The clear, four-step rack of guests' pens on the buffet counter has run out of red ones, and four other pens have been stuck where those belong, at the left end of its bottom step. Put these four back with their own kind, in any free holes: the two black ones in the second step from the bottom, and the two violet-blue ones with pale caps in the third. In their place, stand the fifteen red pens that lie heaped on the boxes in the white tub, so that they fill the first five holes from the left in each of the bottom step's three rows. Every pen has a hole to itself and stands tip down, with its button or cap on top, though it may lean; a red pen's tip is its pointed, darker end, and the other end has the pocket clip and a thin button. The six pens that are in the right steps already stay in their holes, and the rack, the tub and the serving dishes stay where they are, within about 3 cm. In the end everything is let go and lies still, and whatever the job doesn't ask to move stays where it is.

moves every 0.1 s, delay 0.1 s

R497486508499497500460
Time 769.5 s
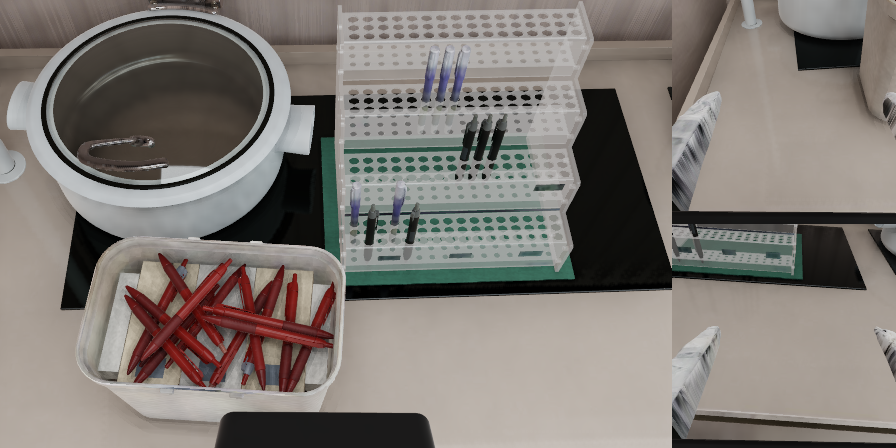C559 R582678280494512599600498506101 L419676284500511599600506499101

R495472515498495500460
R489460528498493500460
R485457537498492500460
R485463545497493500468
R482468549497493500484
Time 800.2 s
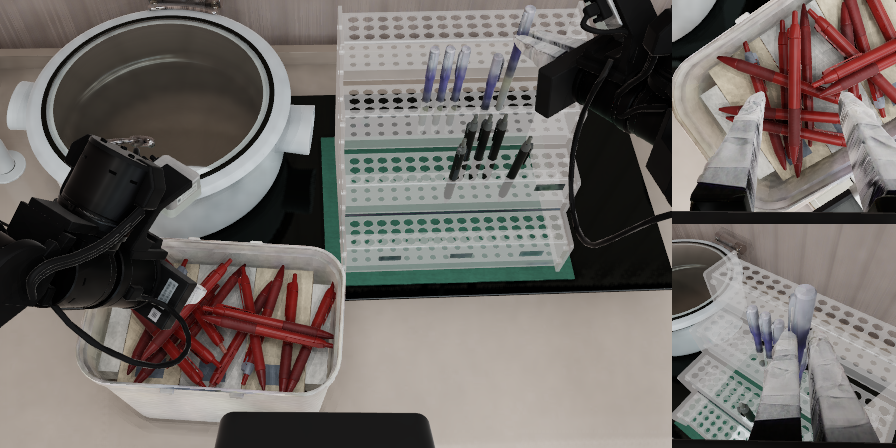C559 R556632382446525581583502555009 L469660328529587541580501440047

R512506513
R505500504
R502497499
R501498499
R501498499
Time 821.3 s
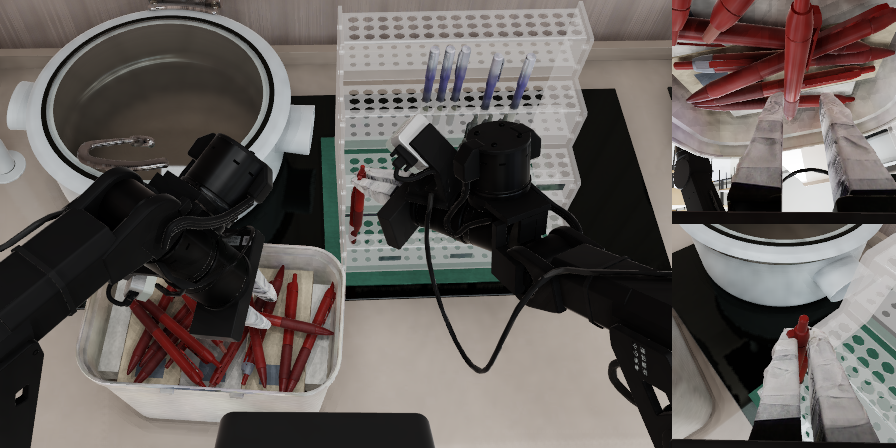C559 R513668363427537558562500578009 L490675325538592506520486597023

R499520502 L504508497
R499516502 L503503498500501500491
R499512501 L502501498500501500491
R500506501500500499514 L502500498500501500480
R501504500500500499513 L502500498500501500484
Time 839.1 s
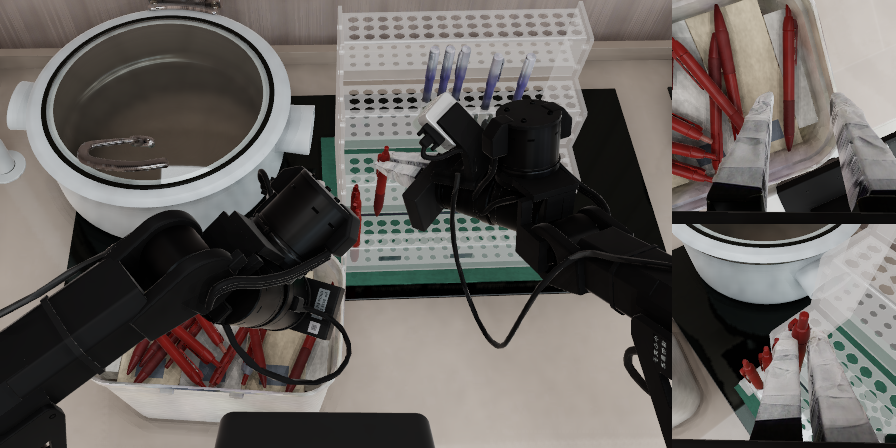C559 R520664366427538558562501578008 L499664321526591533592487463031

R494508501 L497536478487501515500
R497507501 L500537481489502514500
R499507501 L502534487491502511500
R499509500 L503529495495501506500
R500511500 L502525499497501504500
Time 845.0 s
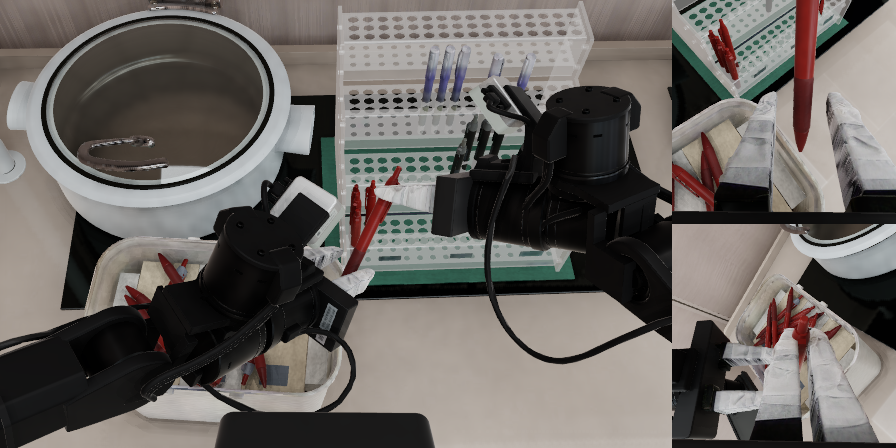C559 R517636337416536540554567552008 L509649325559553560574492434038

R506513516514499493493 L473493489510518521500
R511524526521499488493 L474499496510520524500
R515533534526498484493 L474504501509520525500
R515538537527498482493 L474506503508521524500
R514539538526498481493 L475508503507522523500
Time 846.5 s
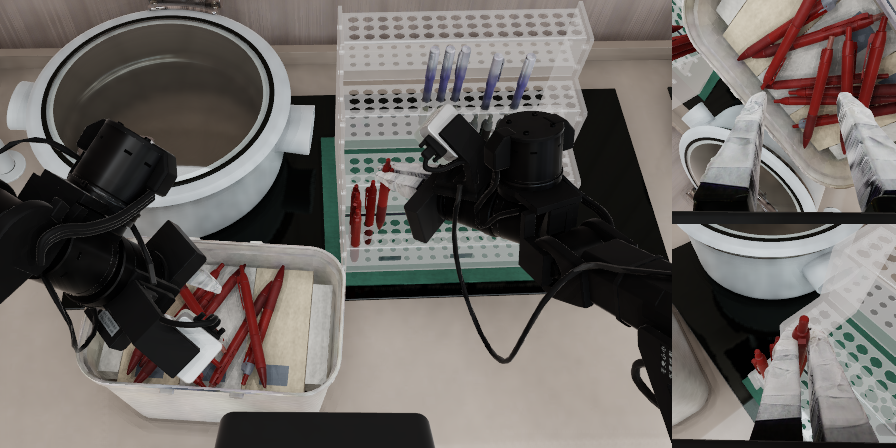C559 R520665362427538557562501578008 L475658319540590516432541439045

L488507504498508502500
L495504504
L499502503
hold
hold
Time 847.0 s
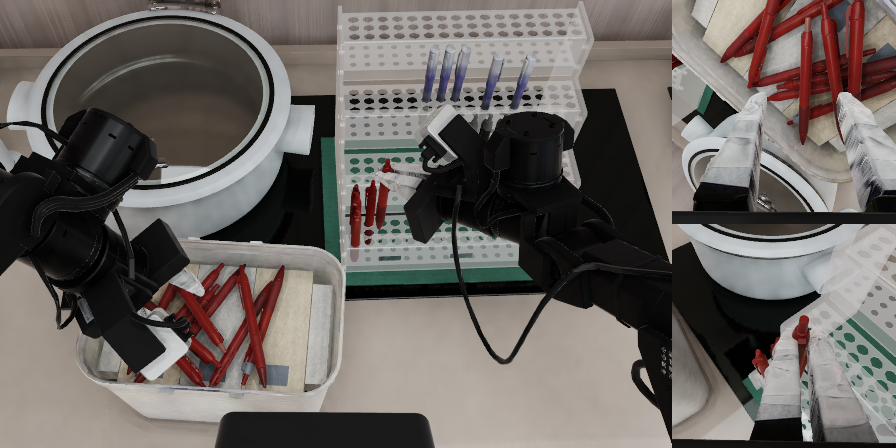C559 R520665362427538557562501578008 L470660320538592509422537449045

hold
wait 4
R495503501 L496509509499499502474
R491507503500500499493 L493518518497499503474
R492508502 L490528526494499504485
R496510501 L489534531493499504500
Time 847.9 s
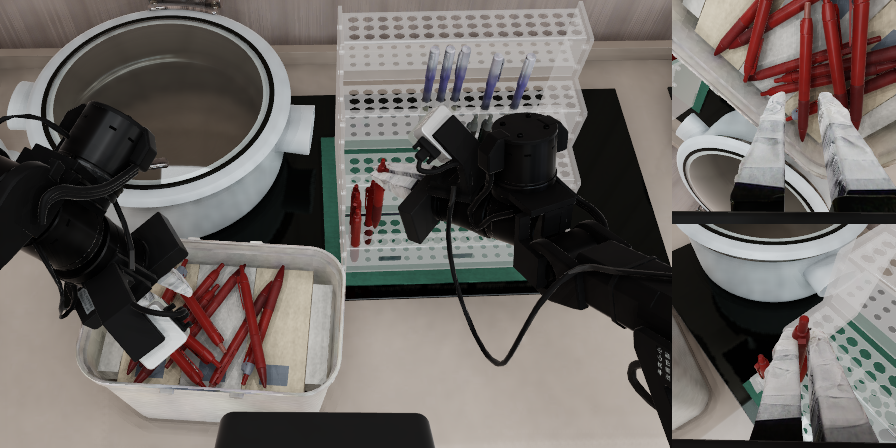C559 R518665362427538558562501578008 L468663324536593508422535449021

R499509501 L492535527493499503500
R500511501 L495535522494498503500
R500514500 L500530512496499502500
R500516500 L504525505
R500518502 L503516499
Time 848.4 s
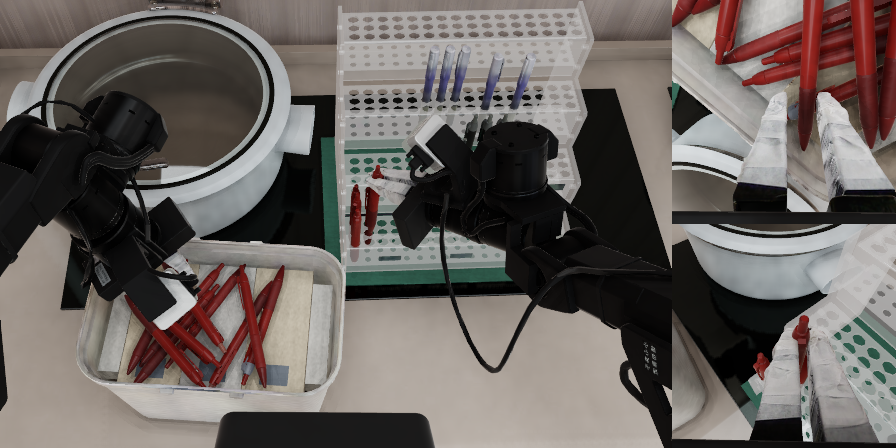C559 R517669363427537558562500578008 L467677335533594502421529446020

R499517503 L503507498
R499513503 L502501499500500500494
R500509502 L501499500501500500494
R500505501500500500514 L501499500501500500482
R500503501500500500514 L501499499501500500485
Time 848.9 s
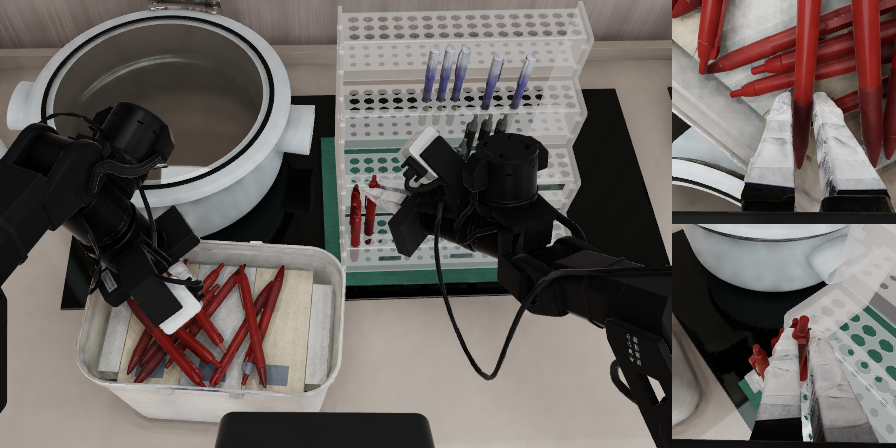C559 R517674363427538558562500578009 L467680335533595501421528445012

R500503501499500499511 L501499499500500500491
R501503501 L501498499500500500492
R501502501 L501499499500500500492
hold
hold
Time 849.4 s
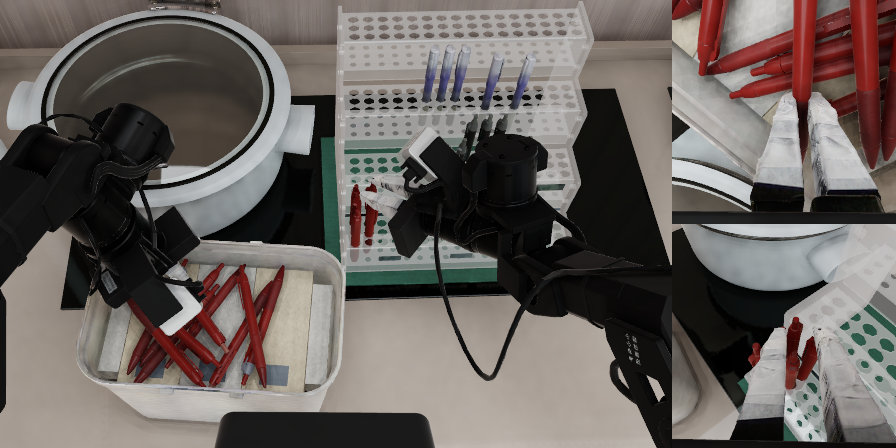C559 R517674363428538558562500578020 L467680334533595500421527445009

hold
hold
R509491492 L500490500501500499492
R517482485500501501500 L500480500
R521469474497508506514 L500474500504500498492
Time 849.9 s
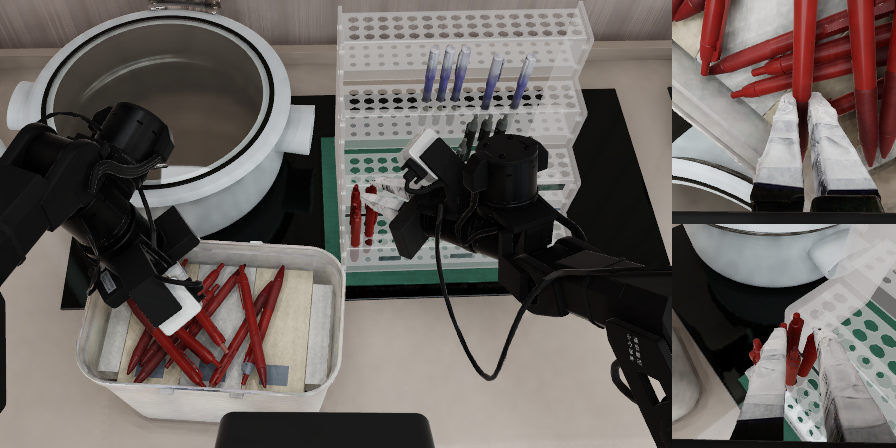C559 R518674362428539557562501578020 L467678334533595500421527445009

R519461466495514511514 L501475500505500498492
R515459458494517515507 L502477498505499497492
R511458454494518519500 L503478499505498497492
R509458452493517522500 L516476500504488492492
R508457452493515524500 L528473501503479488492
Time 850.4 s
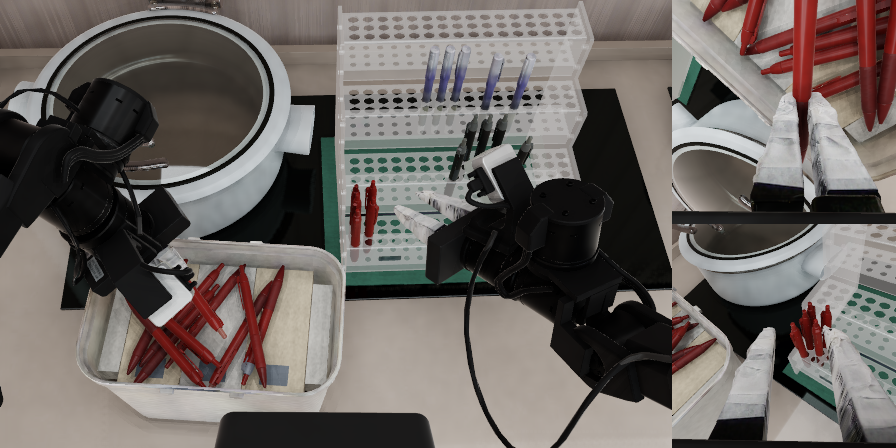C559 R526656346438529573578526556034 L468667334537593509426535443009

R500456458493512529500 L538473500501476484492
R491454463493510533500 L542476498498474482492
R487465475494506526500 L542478498495475480492
R485477483496502518500 L542479498494477480492
R491489493498501509500 L540480499492478479492
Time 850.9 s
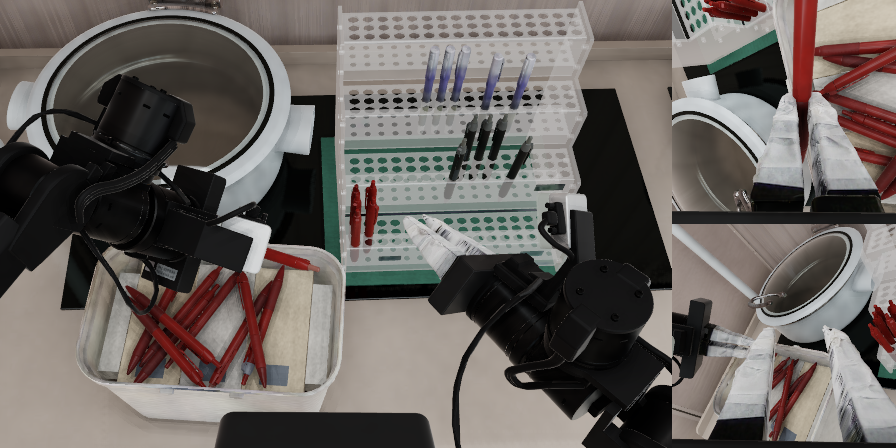C559 R525636330444511582565567535034 L486656335554580526475545414009

R495494497500499504500 L540481499491479477492
L538483499489480477492
L538484498488482477492
L530487498490488482492
L521492498493493487492
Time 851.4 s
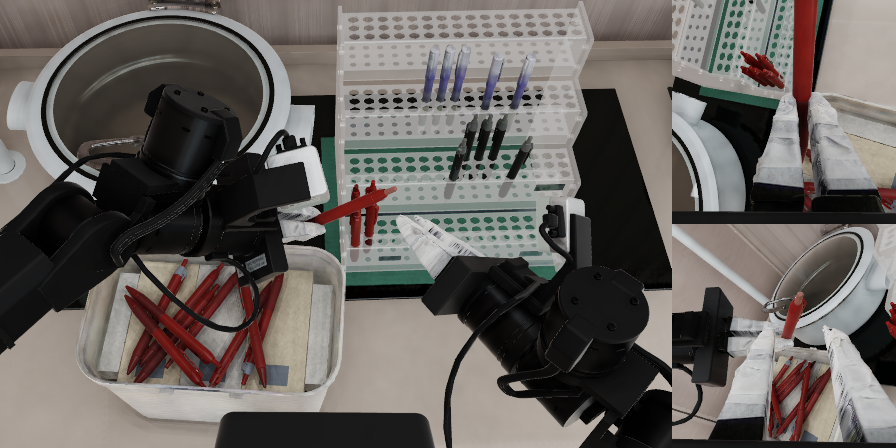C559 R523634328444509582562571535034 L504647336570561536525526407009

L510497499496496494492
L504501499
hold
hold
hold
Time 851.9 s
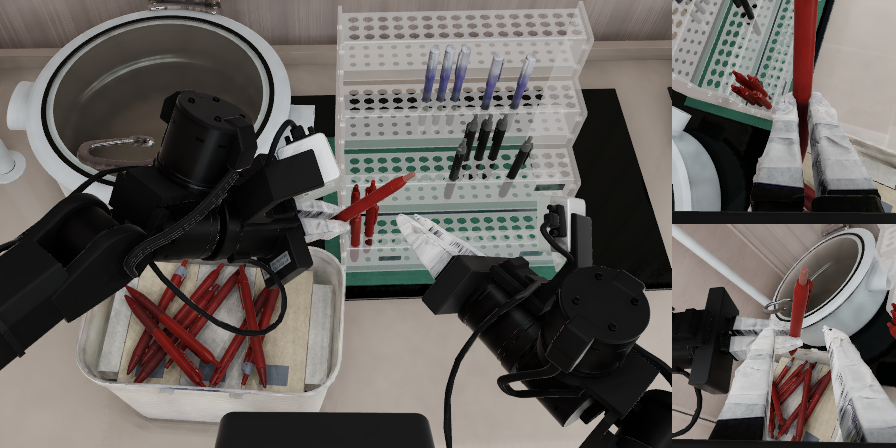C559 R523634328444508582561571535034 L508646335574557536531519407009

hold
R495500510500501500492
R491500520500501500492
R489500525
R490500525
R494499516500500500492
R497500509500500500492
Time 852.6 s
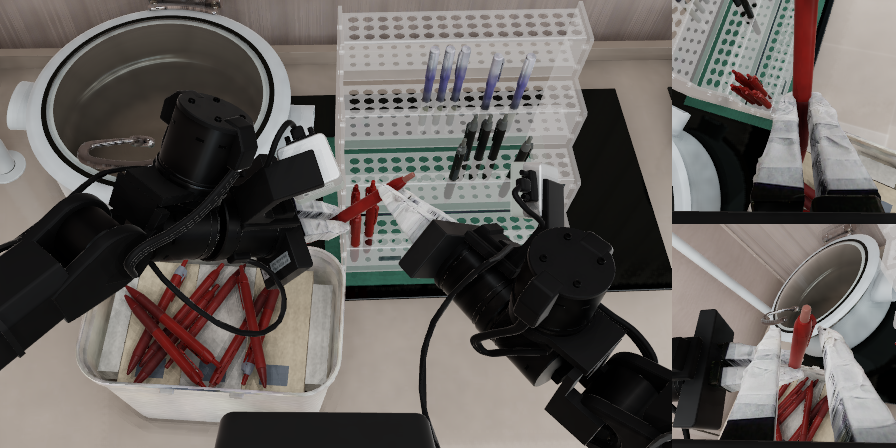C559 R519634337444508582561571535025 L508646335573557536531519407009

R499499503500500500477
R500499501500501500481
R501498500501501500492
R500498500501500500492
R501499500500500500492
L500500500500500500515
L500500500500500500515
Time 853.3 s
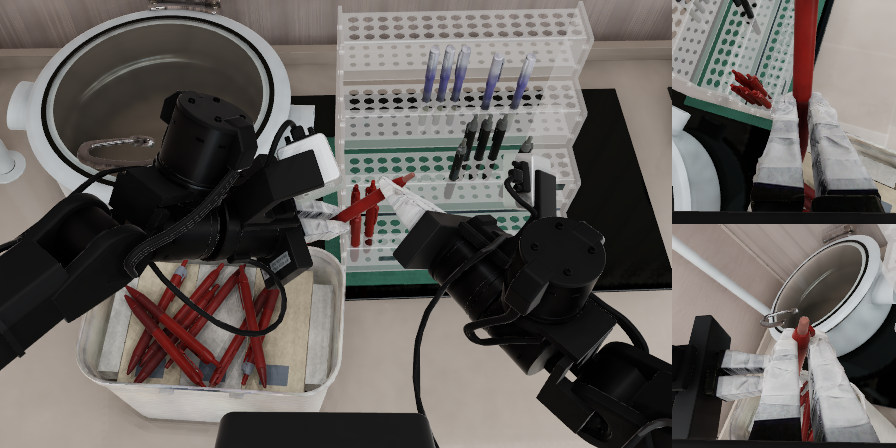C559 R518634338444509582561571535009 L508646335573557536531519407010

L500500500500500500511
hold
hold
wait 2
L489493494501501501500
L479486489502502502500
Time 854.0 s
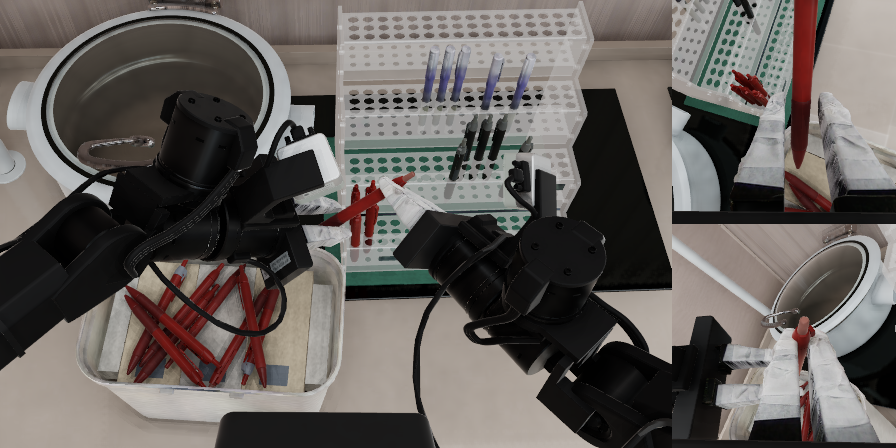C559 R518634338444508582561571535009 L508646335573557536531519407022

R502505505503497492492 L474490484509509509524
R504511509505495484492 L474496483515517516524
R509518516506492477492 L477506483515520519514
R509524519507489472492 L480511485515521519500
R512527523509487472492 L481513486514522519500
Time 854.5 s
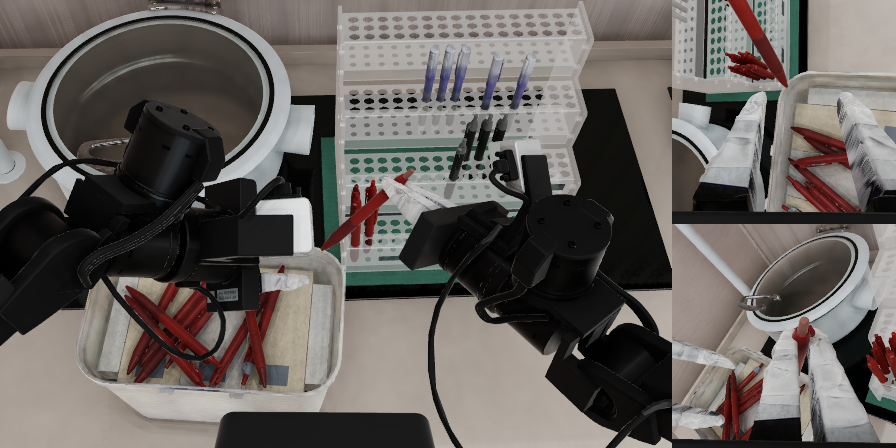C559 R520638342438516577572550547009 L498647327567568529498541409045

R512527523509485473492 L482514485513523519500
R512530526509484475492 L483514485512525518500
R511531527509482477492 L484513485511526517500
R503536526506486484492 L484513485510526516500
R495539524503491491492 L484514485509527515500
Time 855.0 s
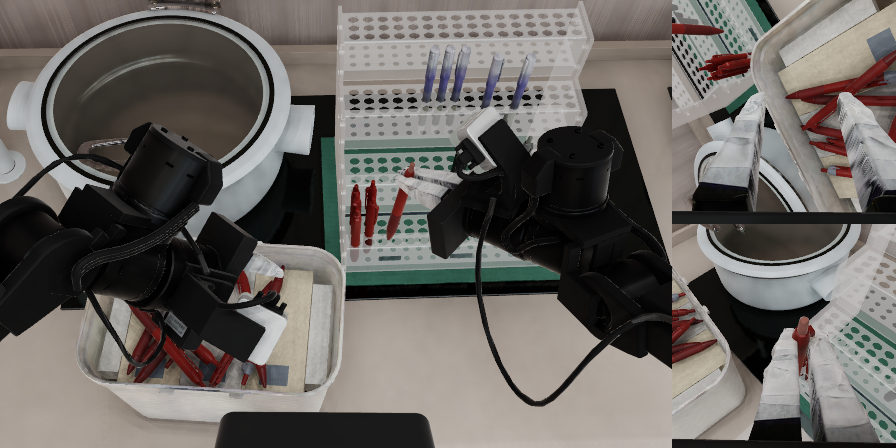C559 R523650351429533562568508573009 L491654320555581521450552431045

R488534517501495495492 L484515485508528514500
R487527512 L484515485508528514500
R492513506 L486512488505523511500
R496503501 L490509490503517508500
L495505496501508504500
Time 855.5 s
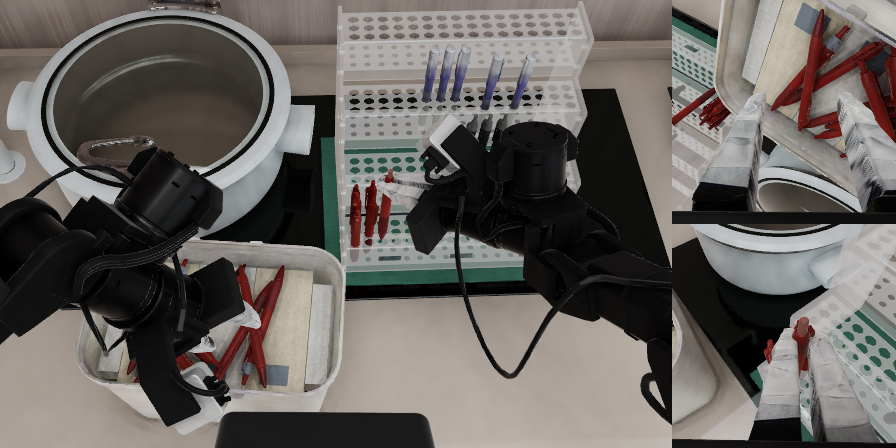C559 R520664359427538557562502578009 L483660313543590511414544473045

L498502499
hold
hold
hold
R497503500 L490505505498492503460
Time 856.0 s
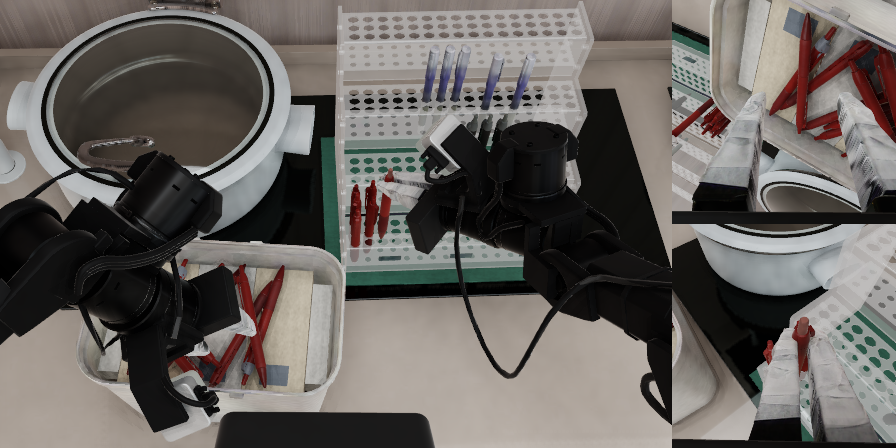C559 R520664359427538557562501578009 L482661312540591509411541480045

R493505501 L481510509496484506460
R492506501 L470516514494476510468
R493508501 L464520518492471512487
R496507501 L462522519492470512500
R498507500 L462523519493470512500
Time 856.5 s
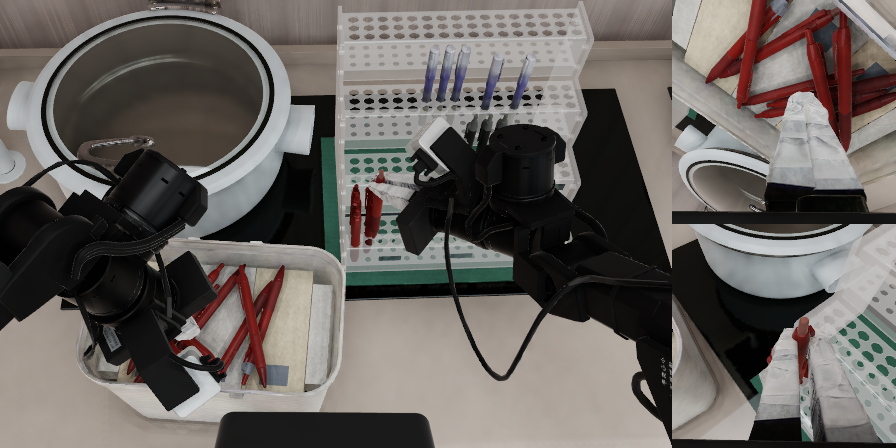C559 R518665359427538558562500578009 L473665316527596513417529452000

R500510500 L472523515495478509500
R500513499 L483523511497487506500
R500515499 L493523507498494503500
R501516500 L497522504499498502500
R500517501 L499515501
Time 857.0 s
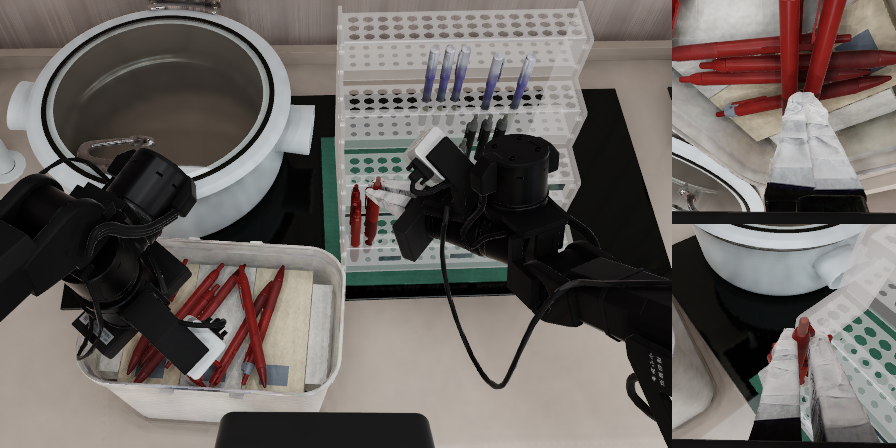C559 R517669359427537558562500578009 L462676323510599512434516427000

R499518502 L499508500
R499514502 L498505499
R500509501 L498504499
R500504500500500499514 L498504499498499500514
R500502500500500499513 L498504499498499500511
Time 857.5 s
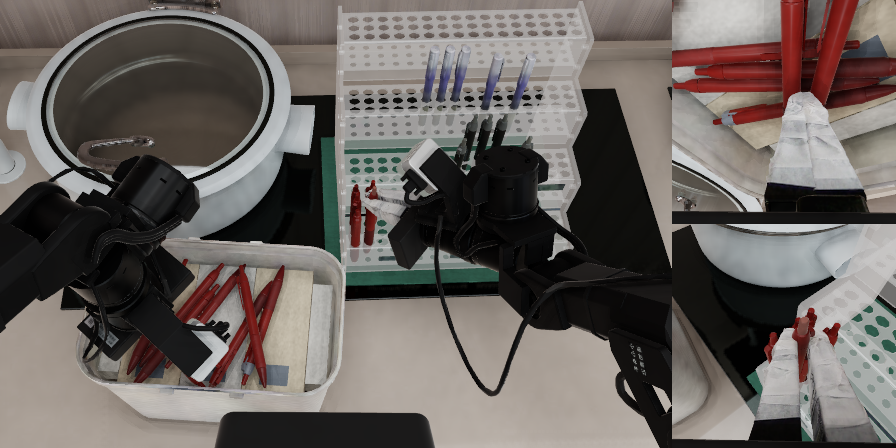C559 R517674360427538557562500578009 L462678324510599513434517427000

R501502500500500500510 L498504500499499501507
L499503500
L500503500
L500503500
L500503500499500500510
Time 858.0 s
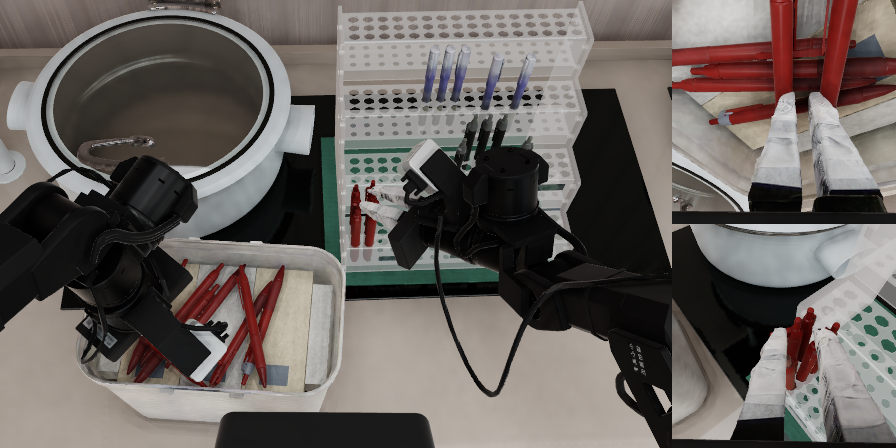C559 R517675360427537558562500578020 L462679323510599513435516426010

L500502500499500500510
L500502500499500501507
hold
hold
hold
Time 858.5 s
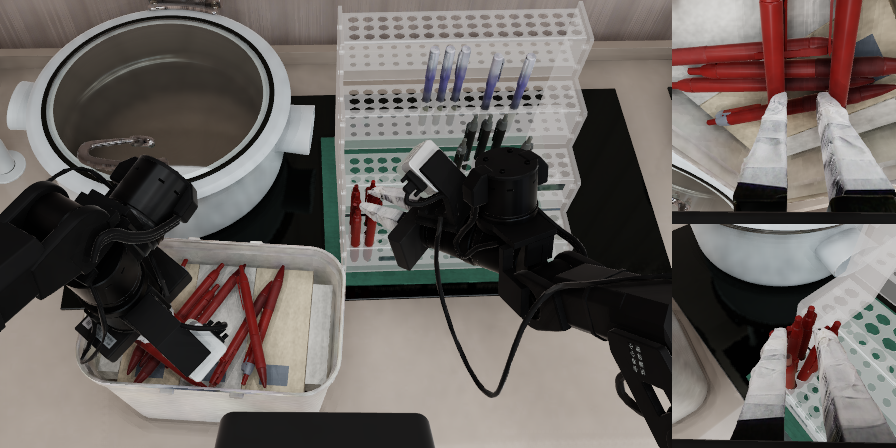C559 R517675360427538558562500578020 L462679323510599512435515426020

hold
R508492494 L501502500500500500510
R516484488 L501502500500500500510
R526474482500503500514 L501501500500501500506
R531467480501506500514
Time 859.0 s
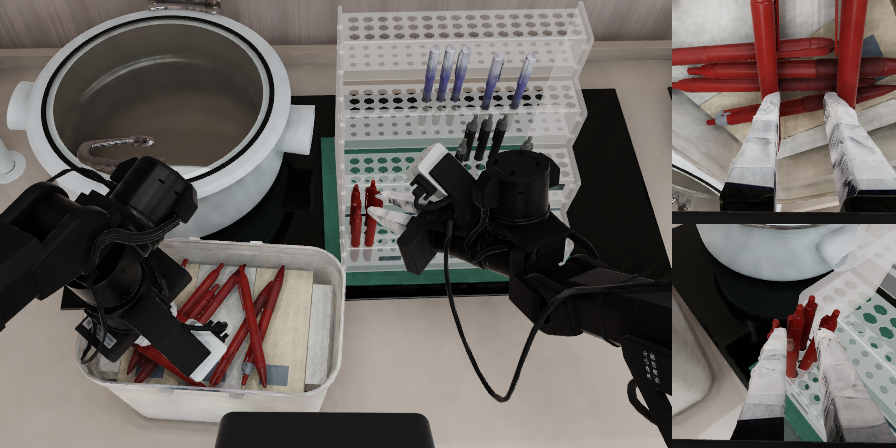C559 R520673357428538557562500578023 L462679323510599512435516426029

R535466477500508501508 L502491498500500500517
R537466476500509501500 L504480496500500500516
R538466475500510500500 L512466486502500499510
R538466475500511500500 L519457476504501498500
R530472480500509501500 L523458478507503495500
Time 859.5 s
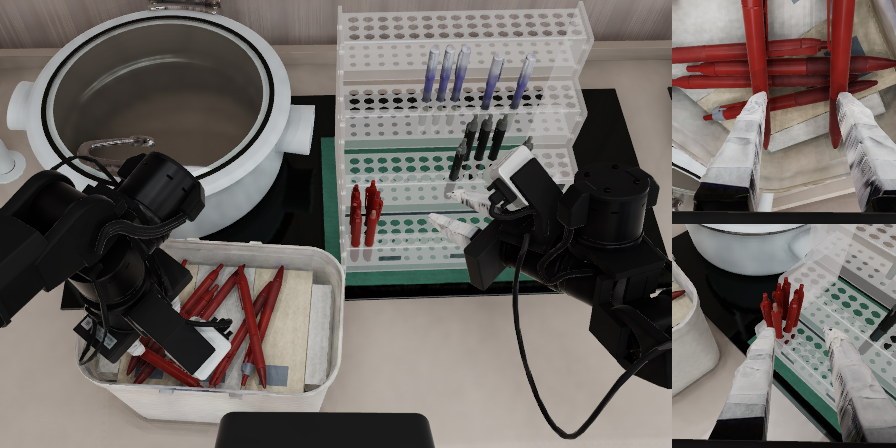C559 R535659347435538566571500570034 L462676321506599509437511423045

R523479484501506501500 L519463482507504495500
R512490492500503500500 L510475489505502496500
R505498497 L506484495504502497500
L502490498503501498500
L500492498502501498500
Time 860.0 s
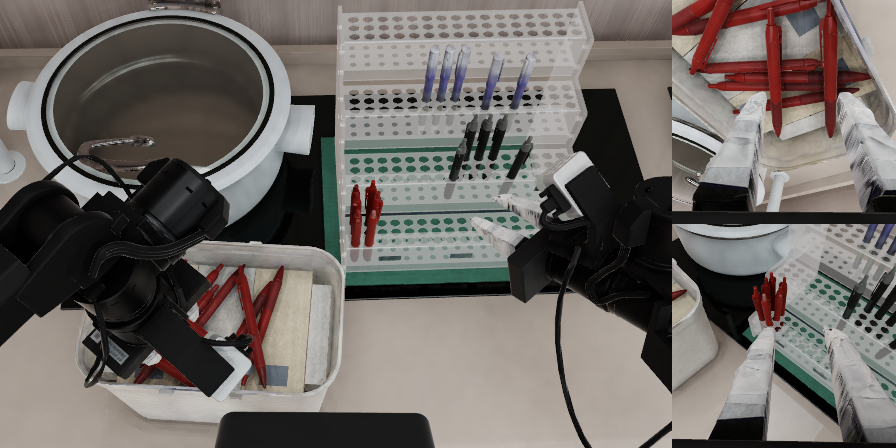C559 R544650340441537571577500564034 L469665315510598514435517426045

L500492498
L500492499502500498500
L500494499
L500495499
L500497499
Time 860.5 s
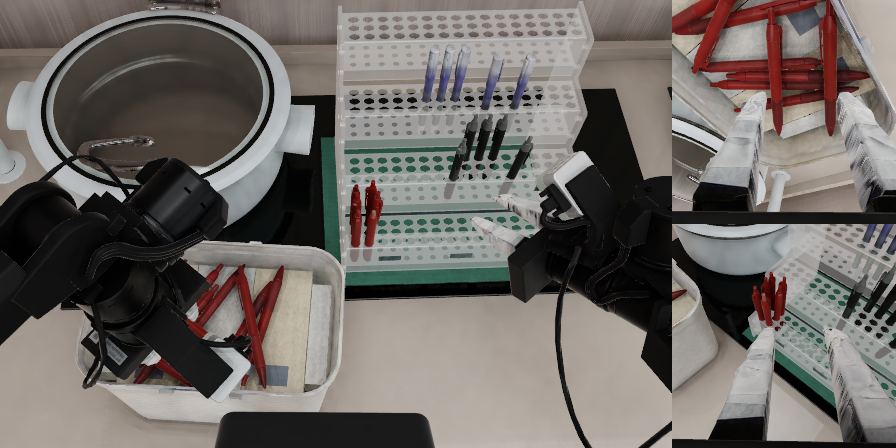C559 R544650340441538571577500564034 L469664315510598515435518426045

hold
hold
hold
hold
R493494495499501506500 L495506509501499502477
R486488491498501512500 L489512518502498504477
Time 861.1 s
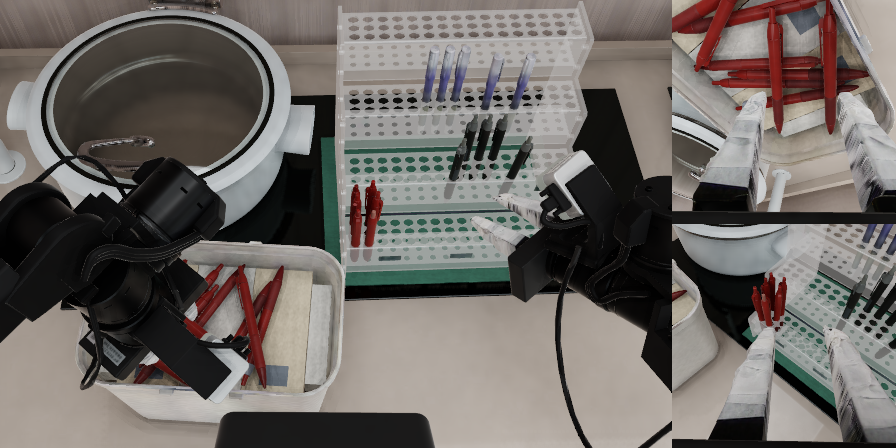C559 R544650341441537572578502563034 L469663315511598516435519426041

R475480485497499520500 L484518526502497506487
R468474480496498525500 L480522530502496507500
R466473478495496526500 L479524532501496508500
R466473478494494526500 L479525532501496508500
R475481484495495519500 L484525526500496506500
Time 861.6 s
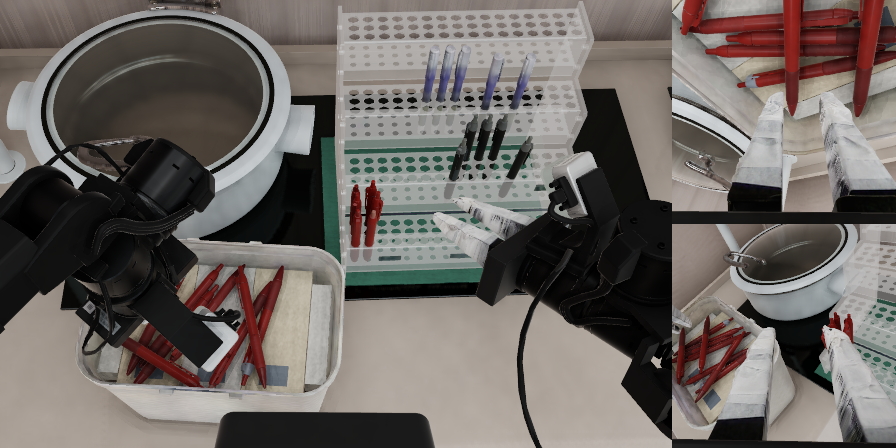C559 R531639334429518569569538562034 L463670326502597522435519426023

R482488488497496513500 L488525519499497504500
R492496493498498506500 L492524511499499503500
R497500497 L494522507
L495515502
L496508501
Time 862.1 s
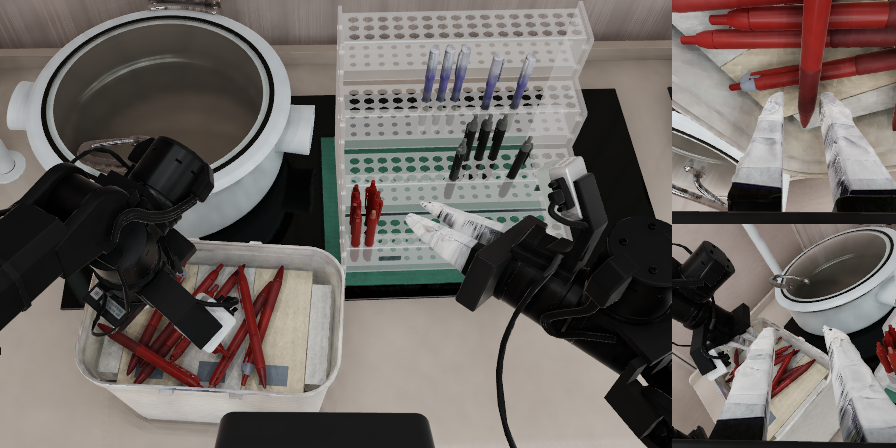C559 R525634330424509565560550563034 L460679333497597523436516425023

L497503501499499500491
L498502502500499500491
L497502502500499501495
L498501501
L498501501
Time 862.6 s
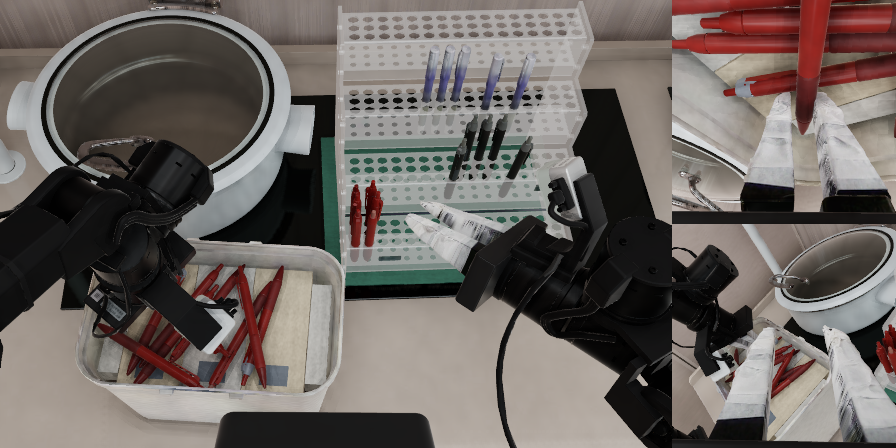C559 R525634330424509565560550563034 L459680333497597523436516425015

L498501501
L498502501500500500484
L499501500500500500484
L500500500500500500492
L500500500500500500492
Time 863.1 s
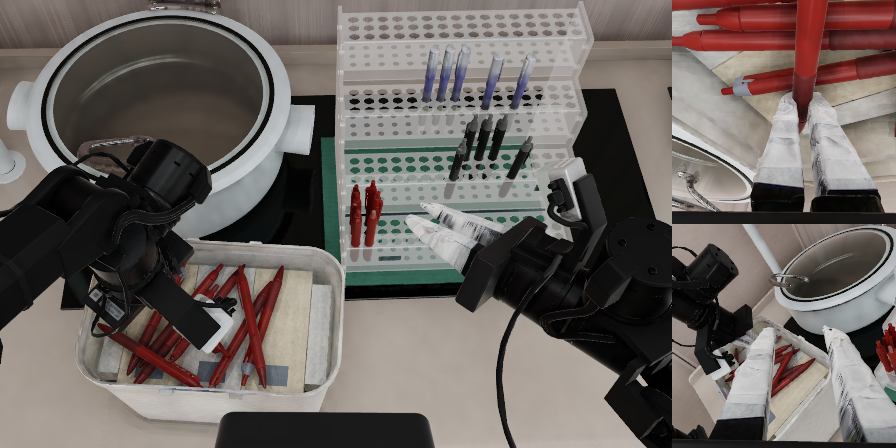C559 R525635330424509565560550562034 L459681334497597523436515425009

L500500500500500500492
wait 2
L500489500
L500478500
L502475502
L502478502
L512480502501495493492
